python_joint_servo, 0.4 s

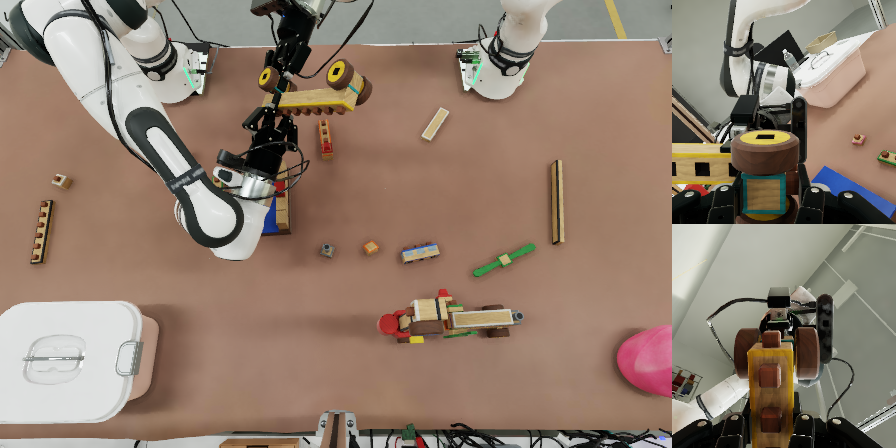R joints 16 49 13 -86 64 52 103, 316 -100 318, -90 32 30, 4 -63 78, 32. L joints 27 -58 -97 -121 38 162 -73, 263 -120 307, 91 -31 -28, -42 -71 -56, 43. Camera 830 28 933, -35 -2 -94, 0 100 -2
right.servo_j([0.276, 0.849, 0.230, -1.497, 1.112, 0.905, 1.790])
right.gripper.move(0.032)
left.servo_j([0.477, -1.014, -1.693, -2.118, 0.669, 2.819, -1.276])
left.gripper.move(0.043)

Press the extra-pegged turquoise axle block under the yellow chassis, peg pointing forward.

right.servo_j([0.278, 0.846, 0.230, -1.501, 1.112, 0.904, 1.788])
right.gripper.move(0.000)
left.servo_j([0.485, -1.023, -1.691, -2.116, 0.664, 2.828, -1.270])
left.gripper.move(0.003)
